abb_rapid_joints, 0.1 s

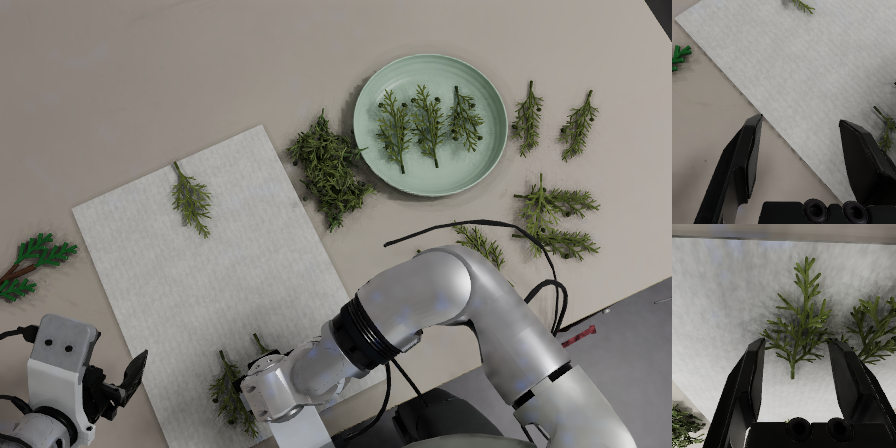R joints -89 -2 96 1 -14 12 69, 204 86 20, 20 2 -98, -12 99 0, 42. L joints -81 103 -114 -7 -78 0 -29, 283 229 88, 55 -49 -67, -66 -75 1, 51. Camera 89 54 926, 27 -11 -96, -36 -93 0
T_ROB_R: MoveAbsJ [-89.3,-1.7,96.4,1.3,-13.5,11.7,68.6], vmax, fine, tool0;
T_ROB_R: g_MoveTo 41.6;
T_ROB_L: MoveAbsJ [-80.9,102.8,-114.2,-7.2,-78.1,-0.1,-29.5], vmax, fine, tool0;
T_ROB_L: g_MoveTo 51.2;

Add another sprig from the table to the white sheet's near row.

T_ROB_R: MoveAbsJ [-90.6,-3.2,94.7,-0.3,-12.2,11.0,70.1], vmax, fine, tool0;
T_ROB_L: g_MoveTo 52.2;
